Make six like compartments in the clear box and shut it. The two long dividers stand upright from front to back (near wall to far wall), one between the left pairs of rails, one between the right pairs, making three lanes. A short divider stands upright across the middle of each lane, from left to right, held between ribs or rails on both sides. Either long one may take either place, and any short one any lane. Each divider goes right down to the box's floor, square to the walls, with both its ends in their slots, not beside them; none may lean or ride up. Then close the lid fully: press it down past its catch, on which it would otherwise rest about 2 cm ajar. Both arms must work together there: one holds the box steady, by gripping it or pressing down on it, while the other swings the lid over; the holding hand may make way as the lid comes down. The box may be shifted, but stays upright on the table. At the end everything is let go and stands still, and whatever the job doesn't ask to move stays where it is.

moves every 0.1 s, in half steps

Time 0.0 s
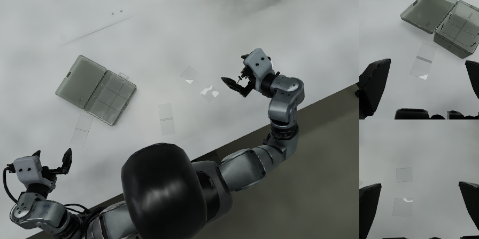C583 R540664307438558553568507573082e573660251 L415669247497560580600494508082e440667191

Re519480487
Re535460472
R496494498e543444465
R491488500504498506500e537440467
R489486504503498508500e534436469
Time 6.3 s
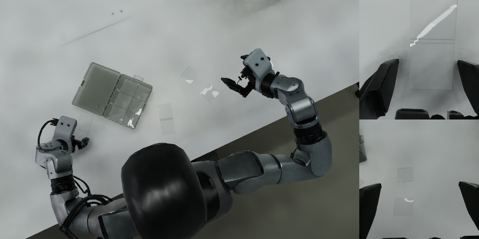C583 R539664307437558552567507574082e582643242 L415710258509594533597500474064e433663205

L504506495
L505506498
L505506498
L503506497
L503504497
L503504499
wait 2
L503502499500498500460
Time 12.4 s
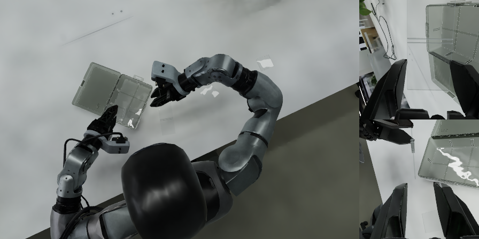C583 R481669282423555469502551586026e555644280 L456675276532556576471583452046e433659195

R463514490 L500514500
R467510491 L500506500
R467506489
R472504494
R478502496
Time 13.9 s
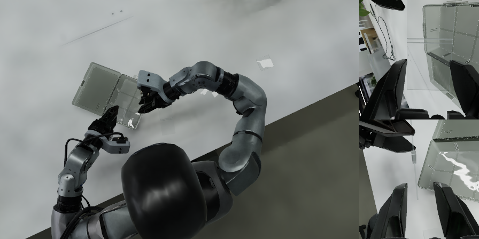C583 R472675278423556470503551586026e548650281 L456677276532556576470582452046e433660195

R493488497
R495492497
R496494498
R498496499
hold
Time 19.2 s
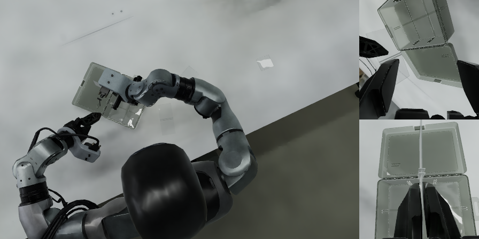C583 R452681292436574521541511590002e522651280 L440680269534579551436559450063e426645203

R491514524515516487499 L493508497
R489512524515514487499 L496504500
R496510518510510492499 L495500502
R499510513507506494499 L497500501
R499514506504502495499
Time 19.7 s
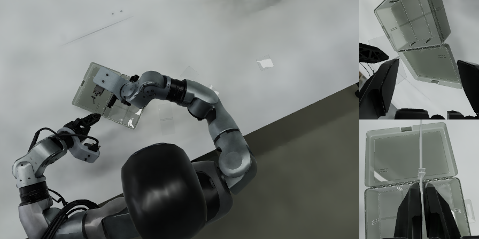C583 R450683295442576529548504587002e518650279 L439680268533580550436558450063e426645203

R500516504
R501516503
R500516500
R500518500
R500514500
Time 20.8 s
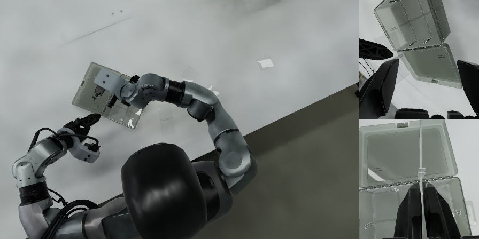C583 R450686296443576531549502587002e517651278 L439680268533580550436558449063e426645203

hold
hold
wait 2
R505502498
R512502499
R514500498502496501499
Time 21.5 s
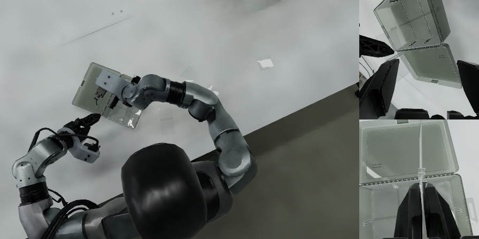C583 R451687296443577530548501588002e518652278 L439680268533580550436558450063e426645203

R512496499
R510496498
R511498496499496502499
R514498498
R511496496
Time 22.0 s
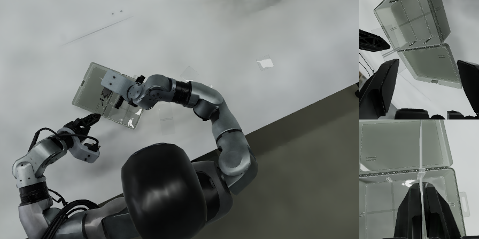C583 R454687296443576531546499589002e522653279 L439680268533580550436558450063e426645203

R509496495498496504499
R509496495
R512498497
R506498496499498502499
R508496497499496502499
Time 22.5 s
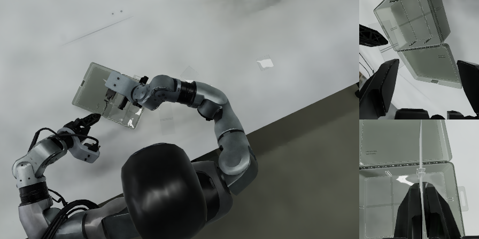C583 R457687295442576530545499589002e525654279 L439680268533580550436558450063e426645203

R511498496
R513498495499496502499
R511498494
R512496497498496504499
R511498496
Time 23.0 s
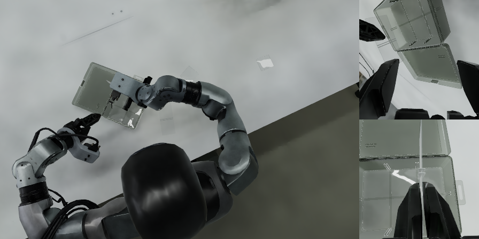C583 R460688295441575529543499591002e528655279 L439680268533580550436558450063e426645203

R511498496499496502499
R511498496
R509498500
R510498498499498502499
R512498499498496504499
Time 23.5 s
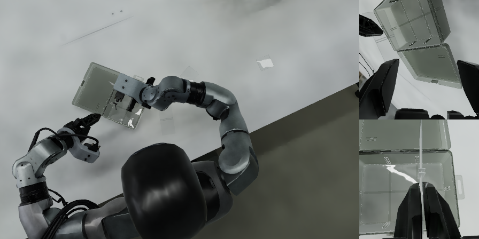C583 R462688294440575527540499592002e530655279 L439680268533580550436558450063e426645203

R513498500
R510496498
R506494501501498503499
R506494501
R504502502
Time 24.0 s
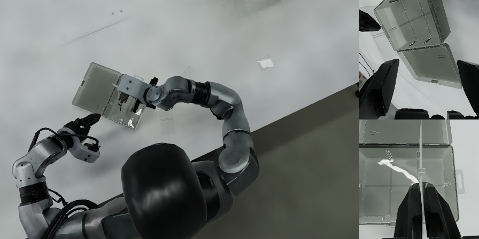C583 R464688293439575525538500593002e533656279 L439680268533580550436558450063e426645203

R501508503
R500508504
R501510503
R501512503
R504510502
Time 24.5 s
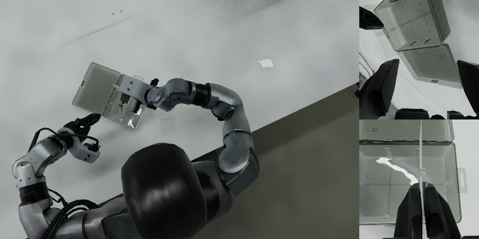C583 R465691293439575525538500593002e534657279 L439680268533580550436558450063e426645203

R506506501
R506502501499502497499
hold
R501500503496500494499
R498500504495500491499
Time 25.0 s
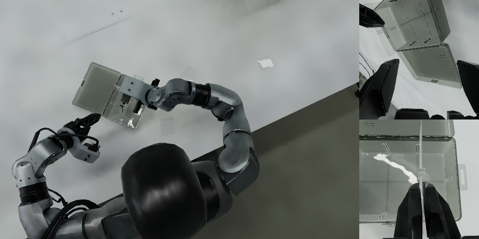C583 R465692293441577525538499593002e533657279 L439680268533580550436558450063e426645203

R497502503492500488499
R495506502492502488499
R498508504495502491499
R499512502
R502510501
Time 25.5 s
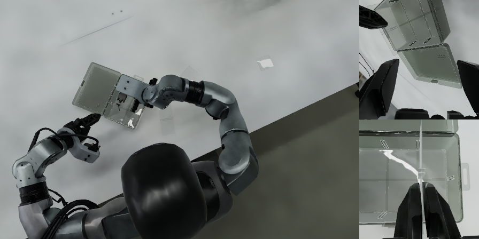C583 R465693293446581522538499593002e530655280 L439680268533580550436558450063e426645203

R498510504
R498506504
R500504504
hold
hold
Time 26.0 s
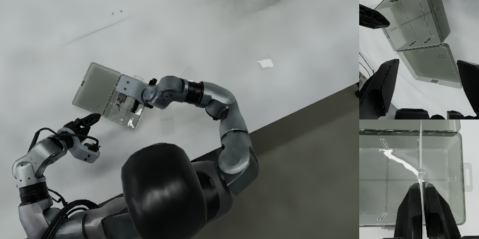C583 R464694293446581522537500593002e530655279 L439680268533580550436558450063e426645203

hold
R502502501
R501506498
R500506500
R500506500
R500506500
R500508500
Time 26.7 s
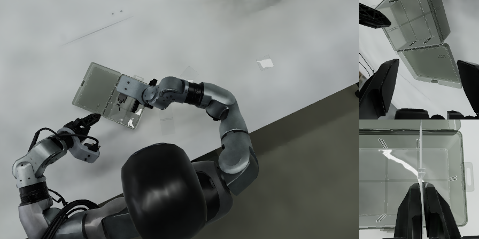C583 R464695293445581523538500592001e530656279 L439680268533580550436558450063e426645203

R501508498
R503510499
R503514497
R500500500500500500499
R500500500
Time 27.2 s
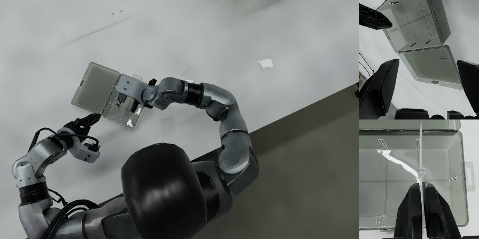C583 R463695294444580523538500592002e530656279 L439680268533580550436558450063e426645203

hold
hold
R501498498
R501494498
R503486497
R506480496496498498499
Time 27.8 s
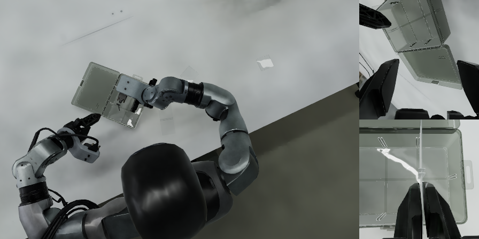C583 R464695293446581523538499592002e530656279 L439680268533580550436558450063e426645203

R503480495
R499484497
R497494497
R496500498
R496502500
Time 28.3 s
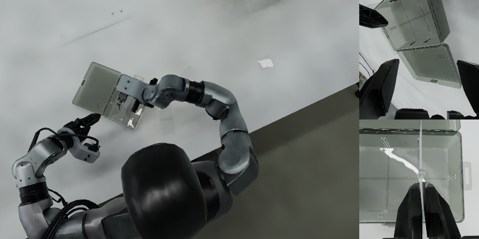C583 R465694293446581521537501593002e530655279 L439680268533580550436558450063e426645203

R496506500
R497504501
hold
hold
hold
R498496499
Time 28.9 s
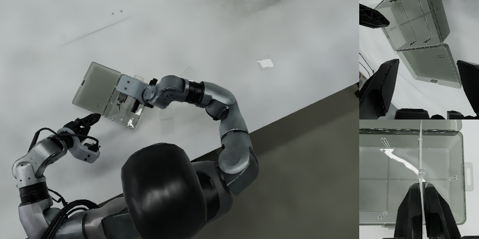C583 R465694293446581521537501593001e530655279 L439680268533580550436558450063e426645203

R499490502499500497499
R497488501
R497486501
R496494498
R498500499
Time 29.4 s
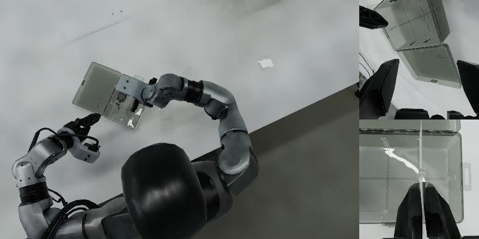C583 R465693293447582521537500593001e529655280 L439680268533580550436558450063e426645203

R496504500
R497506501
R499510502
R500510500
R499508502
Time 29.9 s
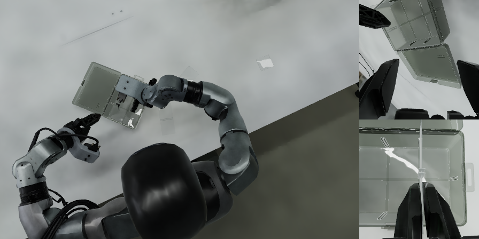C583 R464695293447582521537501593001e529655279 L439680268533580550436558450063e426645203

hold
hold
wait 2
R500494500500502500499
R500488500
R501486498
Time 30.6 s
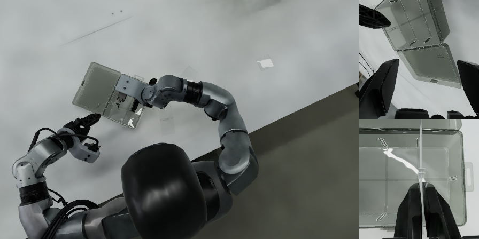C583 R464695293447582522538500592002e529655279 L439680268533580550436558450063e426645203

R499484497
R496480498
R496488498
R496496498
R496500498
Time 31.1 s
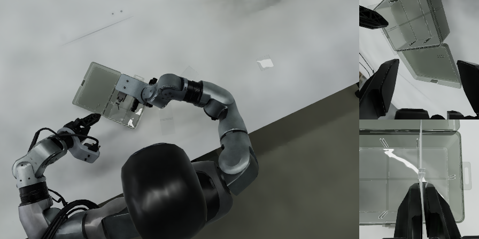C583 R465694293447582522539500592001e529655279 L439680268533580550436558450063e426645203

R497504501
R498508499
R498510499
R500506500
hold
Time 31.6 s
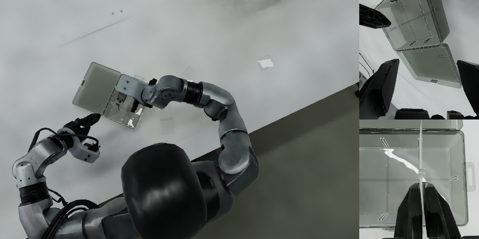C583 R464695293447582522538501592001e529656279 L439680268533580550436558450063e426645203

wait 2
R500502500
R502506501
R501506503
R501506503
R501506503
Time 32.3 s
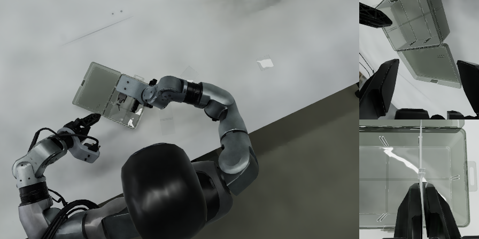C583 R464696293447582521538501593001e529656279 L439680268533580550436558450063e426645203

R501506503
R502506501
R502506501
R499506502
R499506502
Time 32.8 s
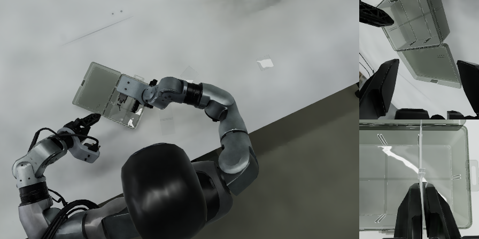C583 R464697293447582521538501592001e529657279 L439680268533580550436558450063e426645203

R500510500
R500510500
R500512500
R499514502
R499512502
